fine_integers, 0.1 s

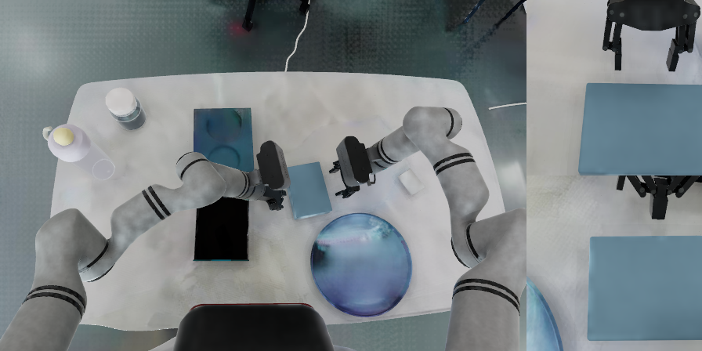R 383 -253 50, -4 25 -97, 98 19 1, 57. L 350 -105 48, 11 -55 -83, -98 -20 1, 0. Camera 150 0 853, 29 -7 -95, -1 -100 7
38256,-25253,5041,-18628,-22686,-2474,5745,34950,-10464,4836,20862,-17000,6319,0

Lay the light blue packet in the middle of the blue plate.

38097,-24962,4434,-18573,-22673,-2455,5806,35278,-10498,4371,20866,-17001,6354,0
